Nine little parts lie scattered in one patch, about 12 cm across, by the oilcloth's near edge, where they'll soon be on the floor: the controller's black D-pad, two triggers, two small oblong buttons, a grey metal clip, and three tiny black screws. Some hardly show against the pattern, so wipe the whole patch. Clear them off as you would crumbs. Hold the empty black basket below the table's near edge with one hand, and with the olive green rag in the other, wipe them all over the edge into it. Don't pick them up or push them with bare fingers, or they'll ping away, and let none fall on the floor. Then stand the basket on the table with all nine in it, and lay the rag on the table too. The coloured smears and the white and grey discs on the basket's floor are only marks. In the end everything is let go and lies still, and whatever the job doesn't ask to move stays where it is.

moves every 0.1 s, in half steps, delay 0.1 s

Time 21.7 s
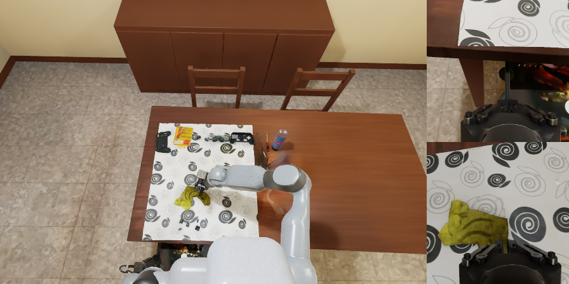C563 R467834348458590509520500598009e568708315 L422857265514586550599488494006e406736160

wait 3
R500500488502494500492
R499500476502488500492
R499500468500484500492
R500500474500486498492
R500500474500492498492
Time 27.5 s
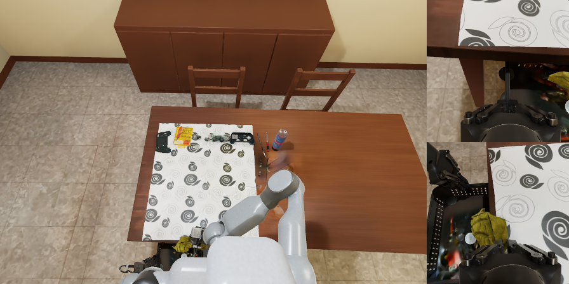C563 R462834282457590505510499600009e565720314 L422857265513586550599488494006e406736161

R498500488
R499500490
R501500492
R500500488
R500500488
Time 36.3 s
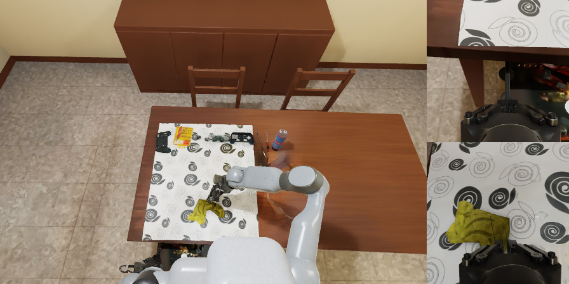C563 R484835329455588486505519598009e581704311 L422857265513586550599488494006e406736161

R472496478508498499492
R472496478508498499492
R475496479508498499492
R472496478508498501492
R472496478508498501492
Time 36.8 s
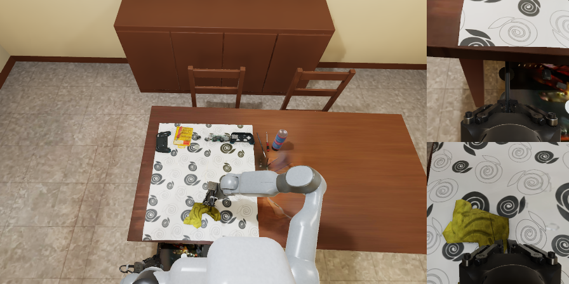C563 R478835325456590492504511599009e578704312 L422857265513586550599488494006e406736161

R474498475508500499492
R474498475508500499492
R474498474506498499492
R478498471504498499492
R482498470504498501492
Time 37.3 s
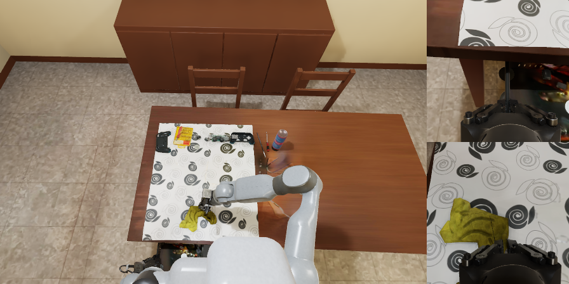C563 R473835320457590499504503600009e576705313 L422857265513586550599488494006e406736161

R485498468
R487498468502500500492
R485498470504500499492
R487498466
R493498463
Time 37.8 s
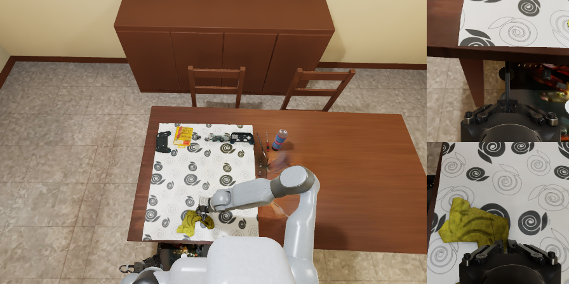C563 R470835314457590502504499600009e574706313 L422857265513586550599488494006e406736161

R497498464
R497498466
R498498470
R496498470
R495498468
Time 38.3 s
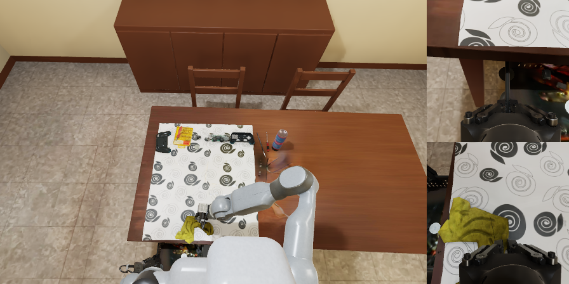C563 R469834307457590502503499600009e574708313 L422857265513586550599488494006e406736161

R497500466
R497500466
R498498470e490498501
R498498470e488498504
R498500470
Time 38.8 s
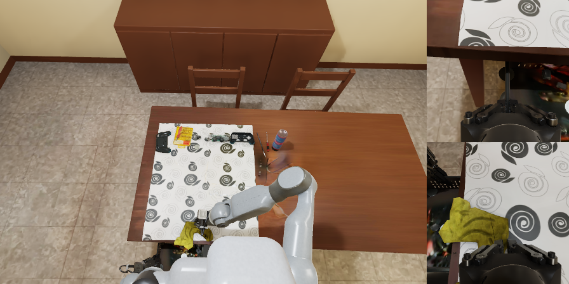C563 R468834299457590502504500600009e573709314 L422857265513586550599488494006e406736161

R498500470
R497500468
R497498468
R498498470
R497498468
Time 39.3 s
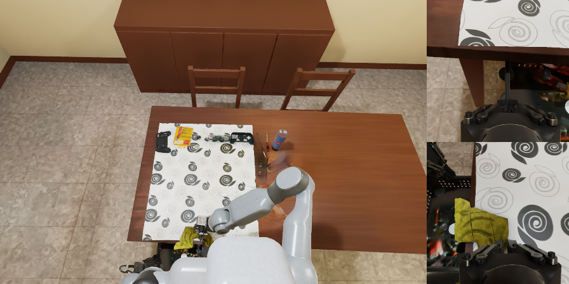C563 R468834293457590502504499600009e571711314 L422857265513586550599488494006e406736161

R497500468
R497500468
R498498472
R498498474
R497498476
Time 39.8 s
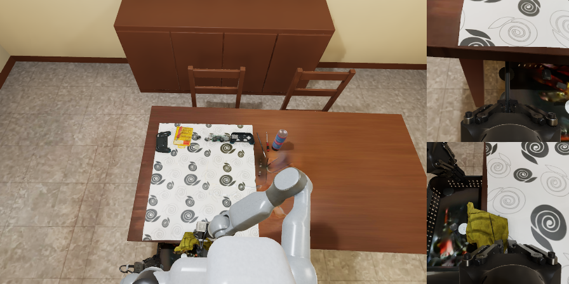C563 R467834287457590502504499600009e570713314 L422857265513586550599488494006e406736161

R497500478
R497498480
R499498480
R497498482
R498500484
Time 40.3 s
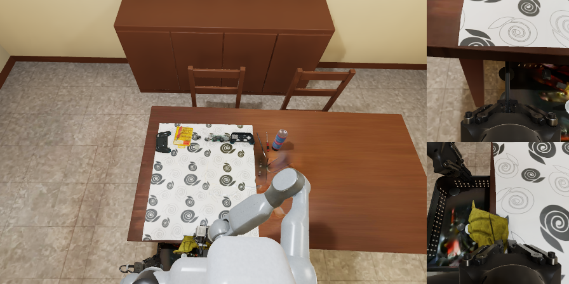C563 R467834282457590502503499600009e569715314 L422857265513586550599488494006e406736161

R498498486
R498498486
R499498490
R499498490
R499498492
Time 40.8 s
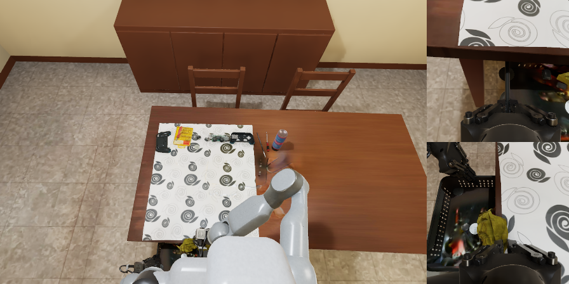C563 R467835280457590502503499600009e568716314 L422857265513586550599488494006e406736161

R499498490e504512497
R499498490e504514497
R499498490
R499500492
R499500492
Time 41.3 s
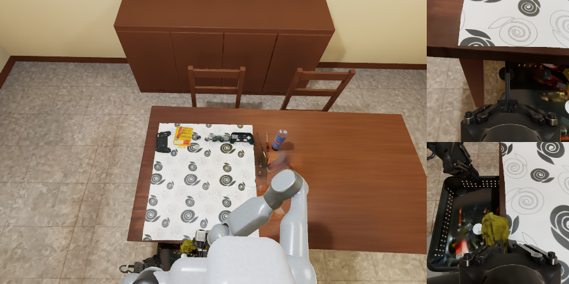C563 R467835277457590502503500600009e568718314 L422857265513586550599488494006e406736161

R499498492
R499498490
R499498490
R499498492
R499498496
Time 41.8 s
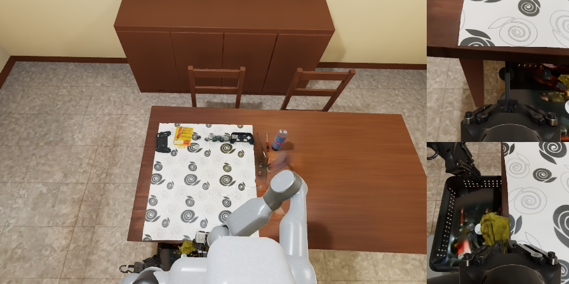C563 R467835276457590502503499600009e568719314 L422857265513586550599488494006e406736161

hold
hold
hold
hold
hold
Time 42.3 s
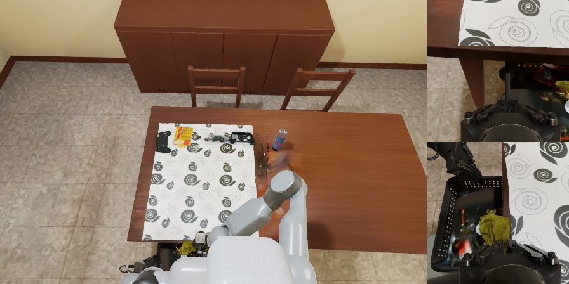C563 R467834275457590502503500600009e568719314 L422857265513586550599488494006e406736161

hold
hold
hold
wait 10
R501496510
R503492522
